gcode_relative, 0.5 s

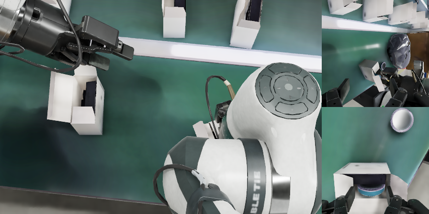R 272 -139 102, 0 0 -100, -90 -43 0, 59. L 377 76 236, -3 -79 -62, -3 -62 79, 73. Camera 122 -24 852, 28 3 -96, 11 -99 0

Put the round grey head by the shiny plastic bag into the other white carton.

T1 G91 G1 X1.8 Y-7.1 Z53.0 A0.6 B0.6 C3.5 S61.9
T2 G91 G1 X0.0 Y0.0 Z0.0 A0.0 B0.0 C0.0 S72.4
